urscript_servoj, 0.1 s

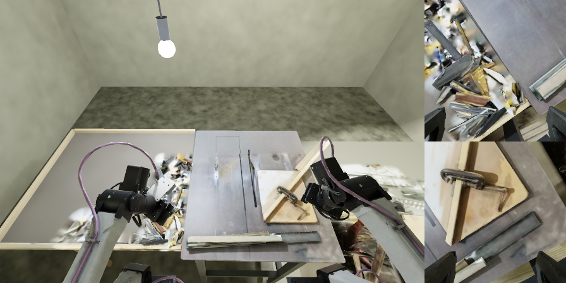R joints 15 66 70 -78 14 47, 221 -291 226, 33 -15 -93, -55 -84 -5, 64. L joints -7 59 60 -68 13 25, 217 247 209, 37 -27 -89, -57 -82 1, 83. Camera -84 65 869, 68 1 -73, 1 -100 -1
servoj([0.2649, 1.1476, 1.2250, -1.3616, 0.2375, 0.8213]) # right
rq_move(73) # right
servoj([-0.1161, 1.0237, 1.0486, -1.1786, 0.2271, 0.4366]) # left
rq_move(20) # left

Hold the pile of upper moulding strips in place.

servoj([0.3481, 1.1411, 1.1504, -1.3808, 0.2939, 1.1088]) # right
rq_move(74) # right
servoj([-0.2293, 0.9894, 0.9555, -1.0957, 0.2673, 0.4761]) # left
rq_move(21) # left
